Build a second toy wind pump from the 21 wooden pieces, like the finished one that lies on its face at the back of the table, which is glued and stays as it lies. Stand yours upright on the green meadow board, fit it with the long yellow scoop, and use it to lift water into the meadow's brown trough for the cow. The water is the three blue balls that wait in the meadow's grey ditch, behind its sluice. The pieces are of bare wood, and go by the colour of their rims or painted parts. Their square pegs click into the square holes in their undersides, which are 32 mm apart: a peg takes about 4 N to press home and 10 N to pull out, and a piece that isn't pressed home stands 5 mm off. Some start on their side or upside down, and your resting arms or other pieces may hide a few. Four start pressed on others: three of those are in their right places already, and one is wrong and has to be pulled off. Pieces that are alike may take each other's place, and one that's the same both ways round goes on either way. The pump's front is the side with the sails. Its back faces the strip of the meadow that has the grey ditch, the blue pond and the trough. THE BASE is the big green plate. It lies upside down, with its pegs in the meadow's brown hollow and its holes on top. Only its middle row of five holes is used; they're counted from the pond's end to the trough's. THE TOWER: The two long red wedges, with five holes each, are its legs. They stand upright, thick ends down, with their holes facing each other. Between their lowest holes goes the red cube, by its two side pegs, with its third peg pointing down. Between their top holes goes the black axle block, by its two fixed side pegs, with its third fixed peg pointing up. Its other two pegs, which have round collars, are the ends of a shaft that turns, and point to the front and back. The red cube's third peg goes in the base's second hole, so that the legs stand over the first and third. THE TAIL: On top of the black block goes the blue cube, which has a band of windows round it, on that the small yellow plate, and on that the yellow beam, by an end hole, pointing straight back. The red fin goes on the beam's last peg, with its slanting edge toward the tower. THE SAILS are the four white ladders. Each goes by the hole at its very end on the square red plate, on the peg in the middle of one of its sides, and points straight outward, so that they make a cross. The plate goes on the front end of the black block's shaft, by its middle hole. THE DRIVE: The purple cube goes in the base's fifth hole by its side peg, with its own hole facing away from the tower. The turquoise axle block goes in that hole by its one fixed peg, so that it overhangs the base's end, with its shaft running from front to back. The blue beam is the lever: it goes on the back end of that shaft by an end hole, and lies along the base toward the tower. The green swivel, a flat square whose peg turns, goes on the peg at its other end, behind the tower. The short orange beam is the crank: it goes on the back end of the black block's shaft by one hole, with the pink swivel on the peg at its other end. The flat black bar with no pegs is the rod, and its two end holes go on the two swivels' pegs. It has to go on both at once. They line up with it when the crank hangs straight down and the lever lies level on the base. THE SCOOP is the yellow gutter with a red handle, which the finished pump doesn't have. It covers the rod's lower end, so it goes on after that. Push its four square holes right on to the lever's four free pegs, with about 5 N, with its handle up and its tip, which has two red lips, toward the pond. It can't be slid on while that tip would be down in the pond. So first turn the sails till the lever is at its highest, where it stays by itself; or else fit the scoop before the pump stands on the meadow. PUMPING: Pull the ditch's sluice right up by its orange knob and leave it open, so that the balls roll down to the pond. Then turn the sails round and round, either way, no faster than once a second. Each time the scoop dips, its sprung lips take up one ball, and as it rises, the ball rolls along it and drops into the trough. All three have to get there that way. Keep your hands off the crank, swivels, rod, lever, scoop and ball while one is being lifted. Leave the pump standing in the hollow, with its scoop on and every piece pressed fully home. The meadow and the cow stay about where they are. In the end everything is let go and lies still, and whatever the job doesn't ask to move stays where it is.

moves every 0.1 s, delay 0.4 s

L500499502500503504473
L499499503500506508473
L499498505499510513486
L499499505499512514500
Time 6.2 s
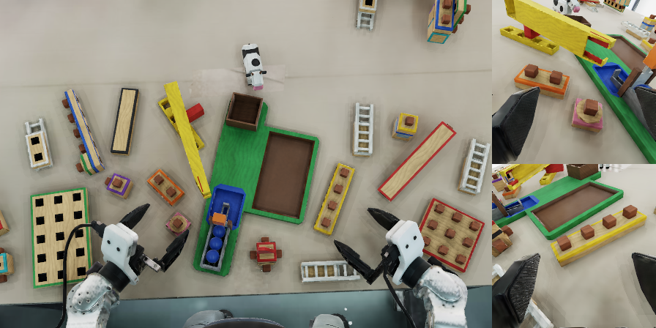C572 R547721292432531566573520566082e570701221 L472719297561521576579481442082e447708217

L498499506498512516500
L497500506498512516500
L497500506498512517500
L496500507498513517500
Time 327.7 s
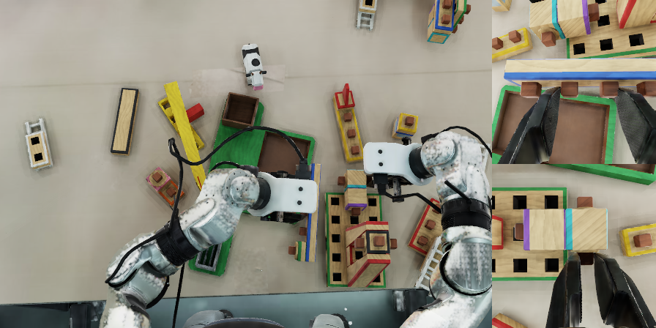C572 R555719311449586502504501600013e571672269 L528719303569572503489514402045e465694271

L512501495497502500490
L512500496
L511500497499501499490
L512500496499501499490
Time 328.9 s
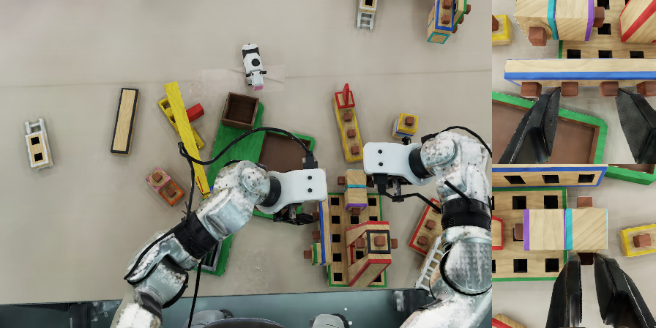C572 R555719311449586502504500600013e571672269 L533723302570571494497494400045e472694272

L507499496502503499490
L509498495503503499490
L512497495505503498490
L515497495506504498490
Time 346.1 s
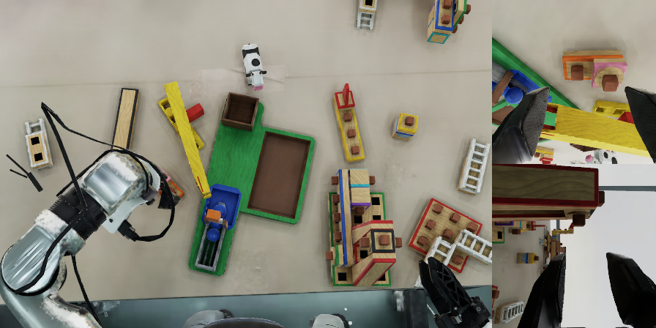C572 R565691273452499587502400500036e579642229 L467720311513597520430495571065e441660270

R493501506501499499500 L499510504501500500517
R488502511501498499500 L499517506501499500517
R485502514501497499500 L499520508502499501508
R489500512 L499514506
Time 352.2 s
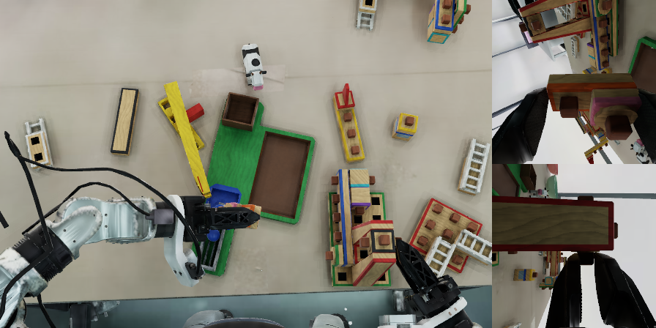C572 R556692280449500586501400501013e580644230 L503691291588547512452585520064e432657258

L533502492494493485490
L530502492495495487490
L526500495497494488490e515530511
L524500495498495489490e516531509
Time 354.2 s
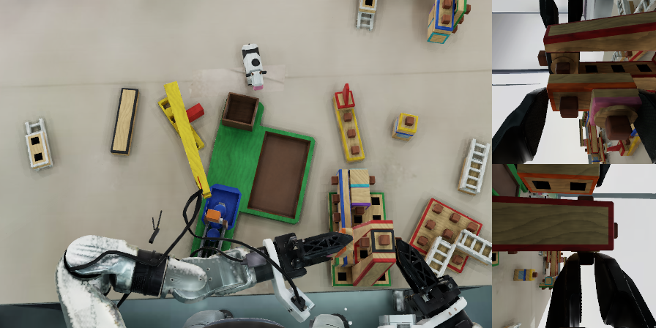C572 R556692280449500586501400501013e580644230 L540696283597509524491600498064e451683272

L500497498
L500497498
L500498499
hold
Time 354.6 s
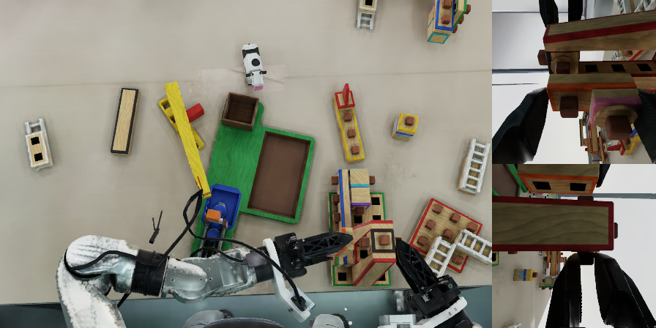C572 R556692280449500586501400501013e580644230 L540696283597509524491600498064e451683272

hold
hold
hold
L503499500501499499490
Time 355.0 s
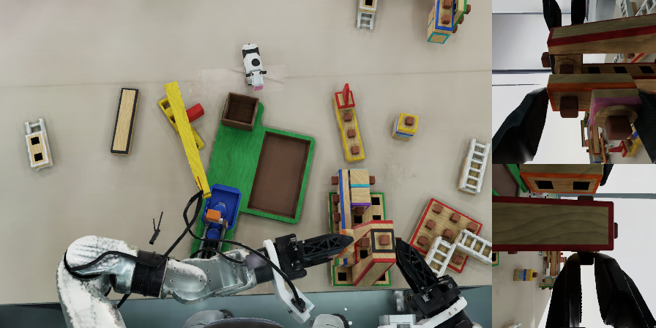C572 R556692280449500586501400501013e580644230 L540696283597508524492600499064e451684272

L506498500
L506498500501498498490
L504500501
L501501502
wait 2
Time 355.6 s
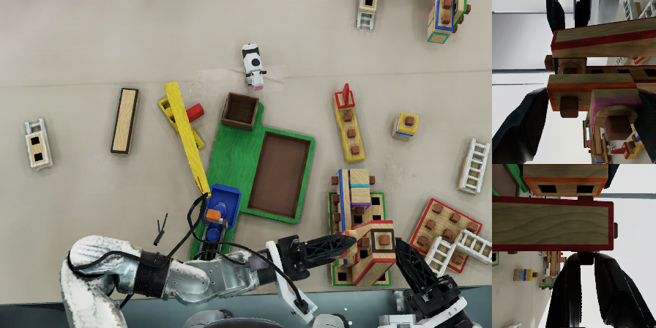C572 R556692280449500586501400501013e580644230 L541695282597506524494600499064e452684273

hold
hold
hold
hold
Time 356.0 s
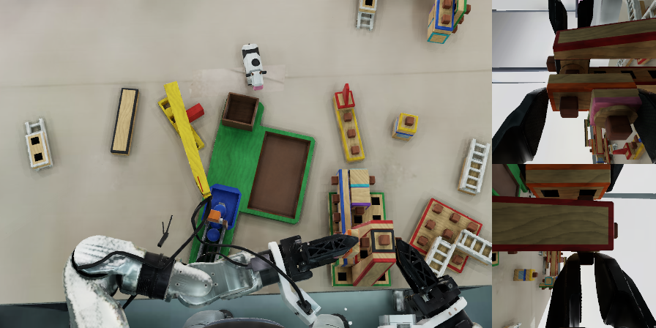C572 R556692280449500586501400501013e580644230 L542694282597505526495600500063e453685273

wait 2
R501502500 L501500500
R501503499499500500490 L502501500500501501490
R501503499 L504501500
R501503499 L505500499
R501502499 L505500499
R500502499 L504499500
R500502499 L503500500
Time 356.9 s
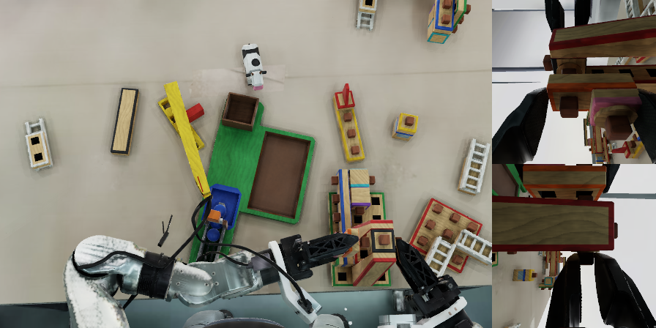C572 R556692280449500586501400500013e580644230 L542695283596506526494600500063e453685273

R500502499 L504499500
R499502499 L505499499
R497501499 L505499498
R495500499499498501490 L505498498
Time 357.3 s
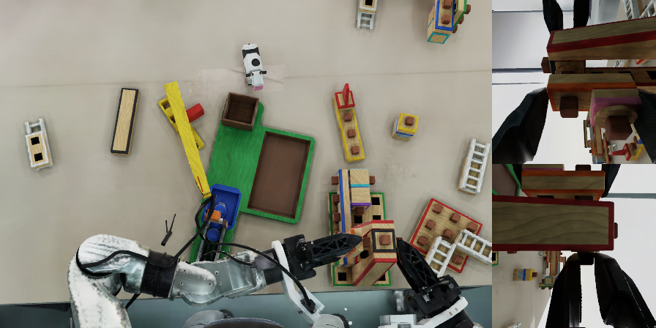C572 R556692280449500586501400500013e580644230 L543695283596506526493600500063e454685273

R493500499499497502490 L506498497
R492500498499497503490 L506498496
R490500498499496503490 L507498496
R500500500500500500490 L500500500500500500490
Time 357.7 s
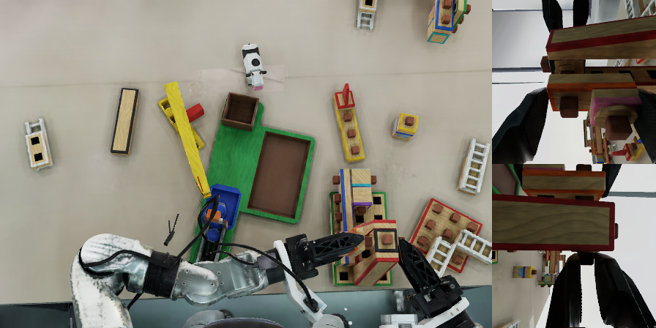C572 R557692280450500587500400500013e580644230 L544695283596506526493600500063e455686273

L500500500
hold
hold
hold
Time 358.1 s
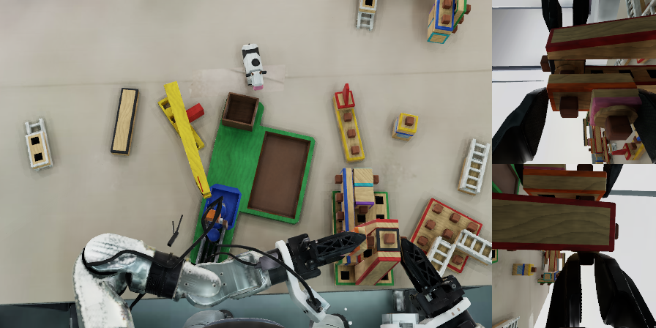C572 R558692280451500587499400500013e580644230 L544695284596507528493600500063e456686274

R496500500500498501490 L499500499
R493499500499496502490 L497500499
R493499500499496502490 L497498497500503500490
R494499500500497502490 L498497497500505500490
R496500499 L500497496499504500490
R497500499 L500497499
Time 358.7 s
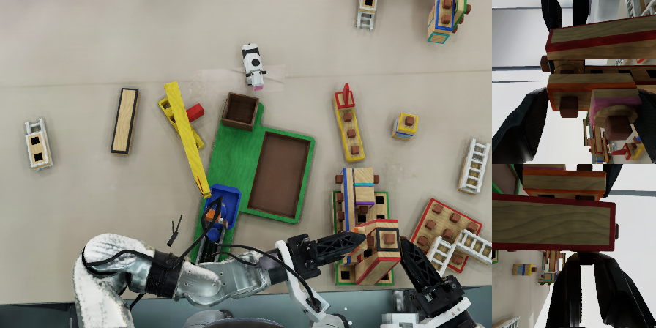C572 R558692280451500587499400500013e580644230 L544695284596507527493600500063e455686274

R497500499 L500498499
R497500499 L500498499
R497500499
R497500499
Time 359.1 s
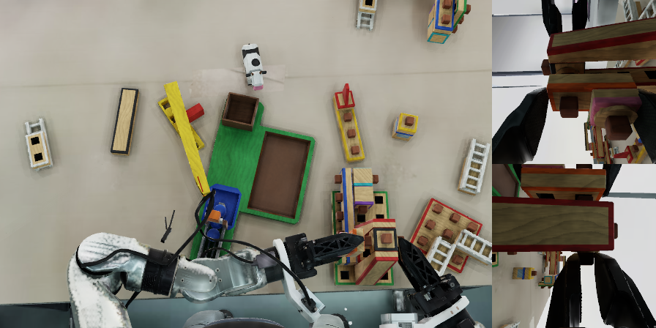C572 R557692280449500586500400500013e580644230 L543695283597507524492600501063e454684274

R497500500
R498500500
R498500500
R498500500
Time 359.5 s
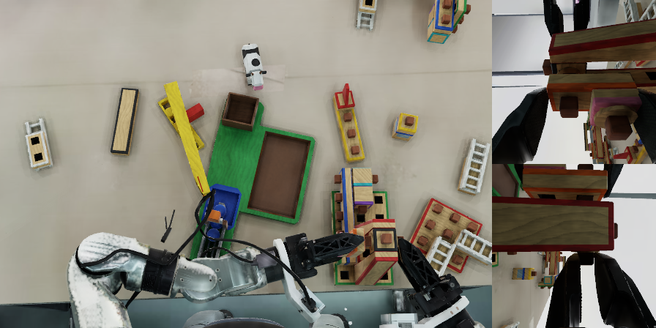C572 R557692280449500586500400500013e580644230 L544695283597507523493600500063e454684274

R498500500
hold
hold
hold
hold
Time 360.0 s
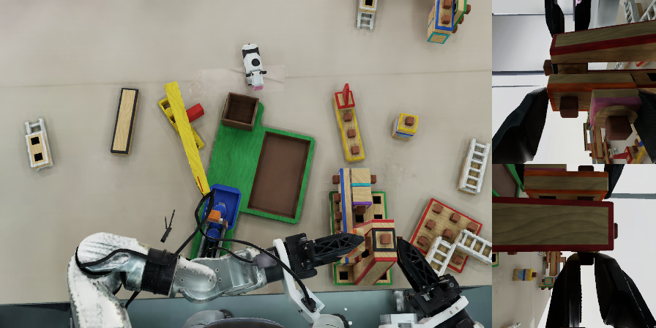C572 R556692280449500586501400500013e580644230 L543695283597507523493600500063e454684274

hold
R500501499499500499490 L500500500500500499490
R500503498 L499500500500499498490
R500502498 L500500500
R500501499 L501501500
L502500501
R500501499499500500490 L501500502
L501500503
R500501499 L501500504
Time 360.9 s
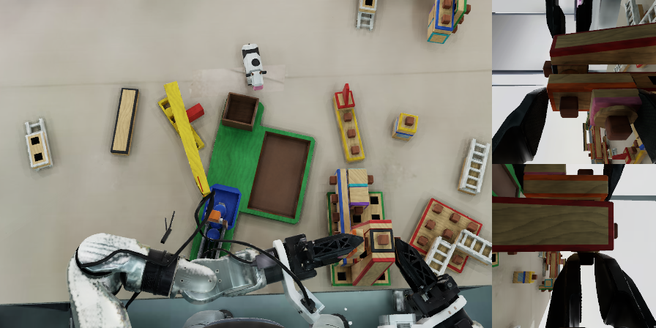C572 R556692280448500585501400500013e580644230 L544695282597506523494600499063e454685273

R499501499 L501498503
L501496501
L501496499
L500497497
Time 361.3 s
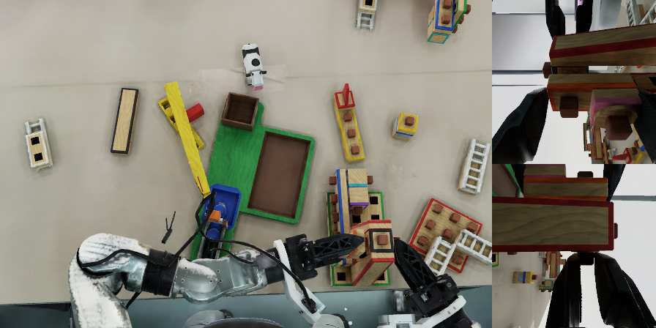C572 R556692280448500585501400500013e580644230 L544695282597506523494600499063e454685273

L501498496
L501499495
L501501496
L501503497
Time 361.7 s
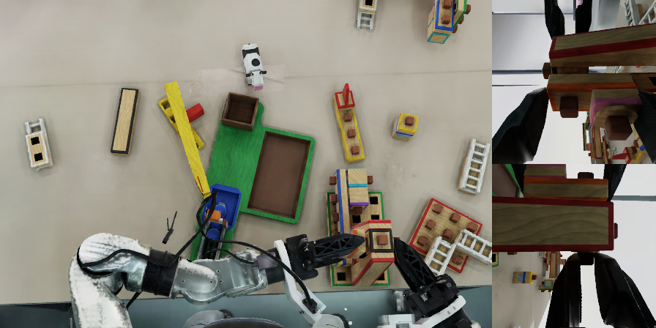C572 R556692280448500585501400500013e580644230 L544695282597507524493600499063e454685274

L502504498
L502505500
L502504502
L501503503
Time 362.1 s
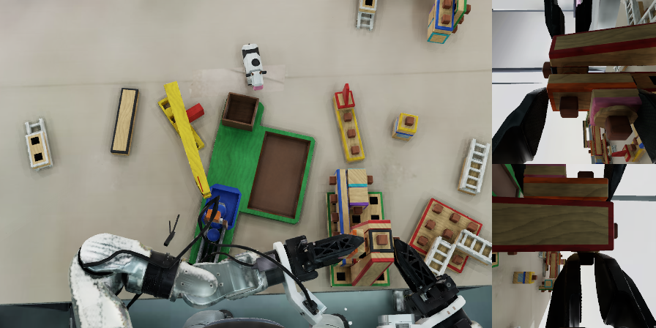C572 R555692280448500585501400500013e580644230 L544695282596506526494600499063e455685273

L501501503
L501500502
L501500501
R501501499 L501500500
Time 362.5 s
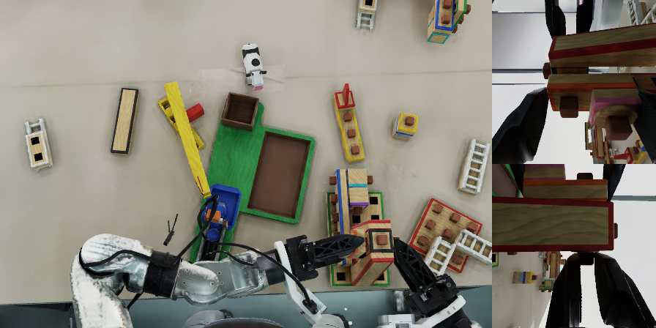C572 R555692280448500585501400500013e580644230 L544695282597504524496600500063e455686273

R502502499 L502500500
R503502499499501500490 L503500501
R503502499 L503501501
R503502499 L502501501
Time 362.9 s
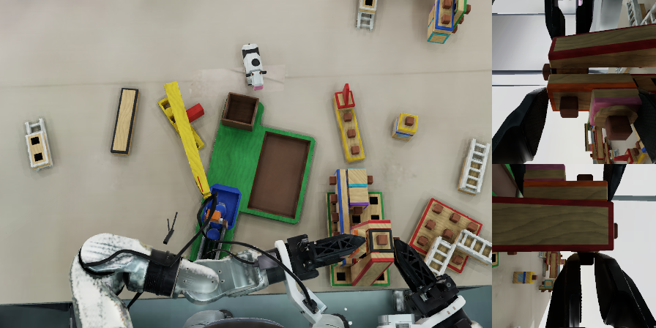C572 R555692280448500585501400500013e580644230 L544695282597505524495600500063e455685273

R502502499
R502502499
R502502499
R502502499
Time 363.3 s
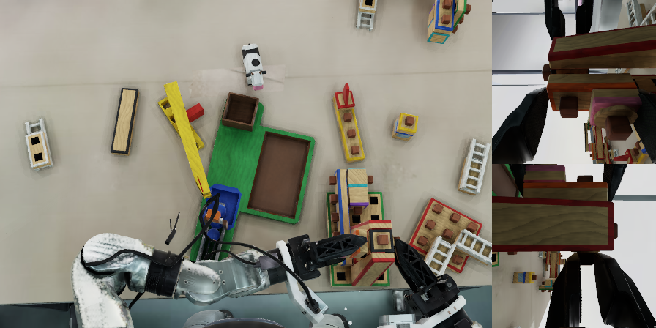C572 R556692280447500585501400500013e580644230 L545695282597505524495600500063e455685274

R502501500
R502501500
R501502499 L499500500
R500502499 L498500498499499501490
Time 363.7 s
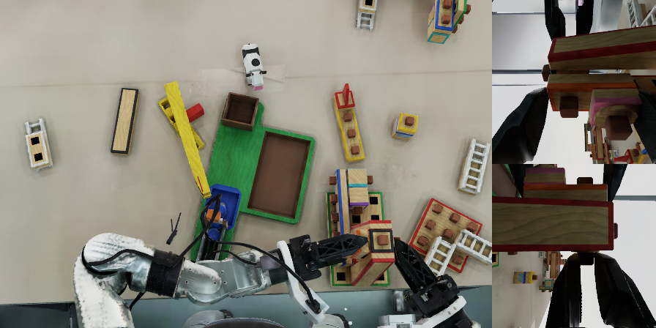C572 R556692280448500585501400500013e580644230 L545695282597505524495600500063e456686274

R499501499499500500490 L499500497
R498501499 L502499496
R497501499499499501490 L503499497
R496501499 L503500497
R496501498 L503499496
R496501498 L503499496
R495501498 L503500496
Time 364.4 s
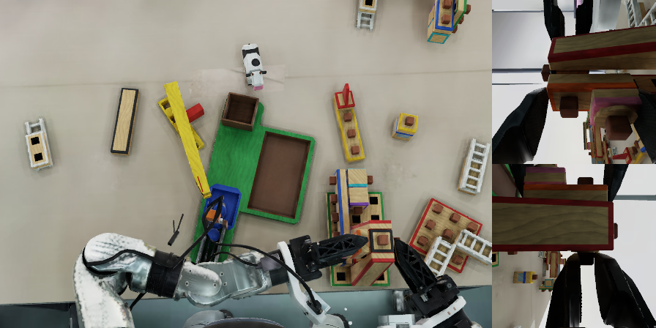C572 R556692280448500585501400500013e580644230 L545695282597506525494600499063e456686274

R495501498499498502490 L503500496
R495501498498498502490 L502500496
R495501498498498502490 L502500497
R495501498498498502490 L502500497
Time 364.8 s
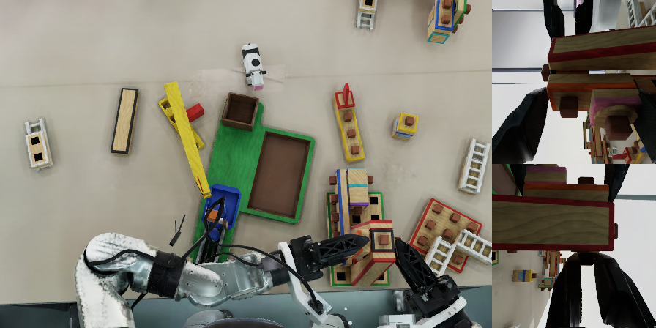C572 R556692280448500586500400500013e580644230 L545695282596506526494600499063e456686274

R495501499499498502490 L502500497
R495501499499498502490 L502500497
R495501499499498502490 L502500497
R495501498498498502490 L502500497
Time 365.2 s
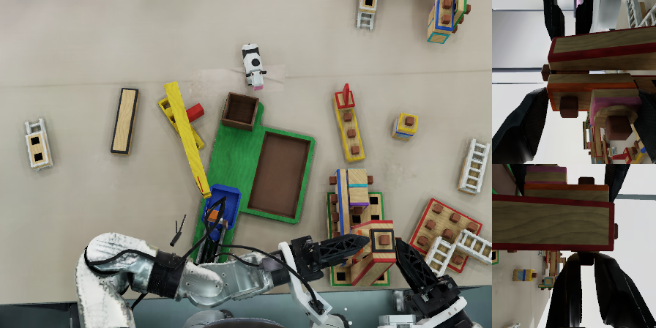C572 R556692280448500586500400500013e580644230 L545695282596506526494600499063e456686274

R495501498498498502490 L502500497
R498501499499499501490 L501500498
R500501501500499500490 L499500498
R502501501500500499490 L499500499
R502501501
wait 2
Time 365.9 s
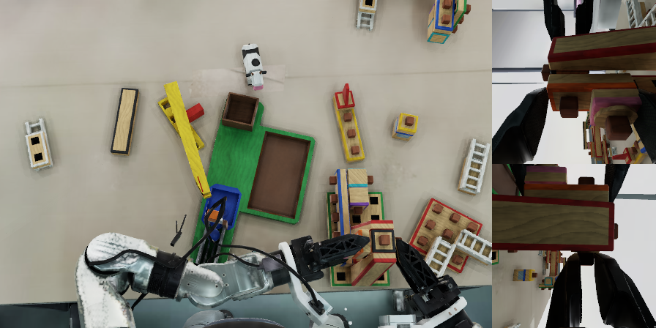C572 R556692280448500586501400500013e580644230 L545695282596506526494600499063e457686274

L500500498
L500500498
hold
hold
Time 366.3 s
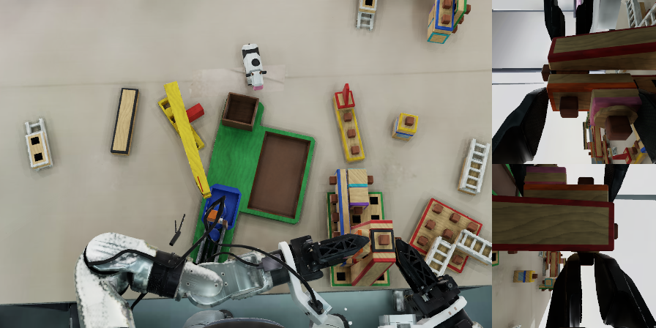C572 R556692280448500585501400500013e580644230 L545695282596506526494600499063e456686274

hold
L500500499500500500519
L500500499500500500519
L500500499500500501515
hold
L499501502
L499501502
hold
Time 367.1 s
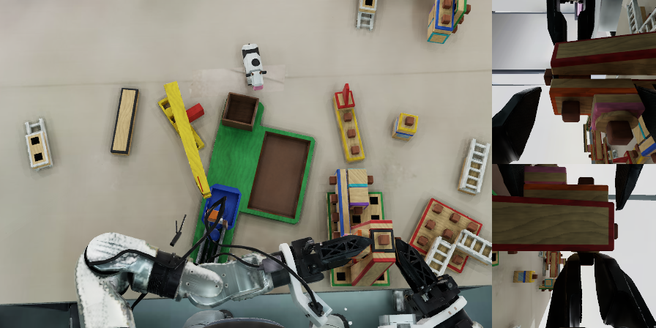C572 R556692280448500585501400500013e580644230 L546694281597506524494600499080e456686274

hold
hold
hold
hold
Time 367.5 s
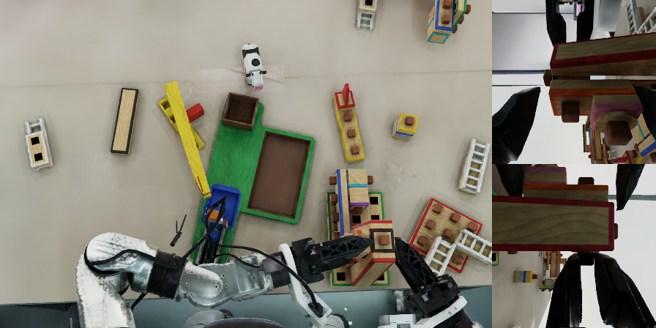C572 R556692280448500585501400500013e580644230 L546694281597506524494600499081e456686274

R501500500500500500523
R501500500500500500523
R501499500501500500516
R500496500
R500497500
R500498500
